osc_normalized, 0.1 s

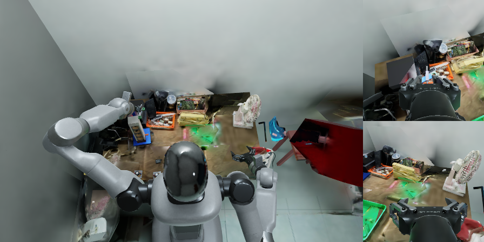R 302 -347 242, 79 21 -57, 25 -97 0, 102. L 582 256 338, 52 -18 -83, -32 -95 0, 29. Camera -193 9 1502, 49 -1 -87, -6 -100 -2

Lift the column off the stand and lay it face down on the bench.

[0.000, 0.000, 0.000, 0.000, 0.000, 0.000, -1.00, -0.034, 0.009, 0.042, 0.000, 0.000, 0.000, 0.42]
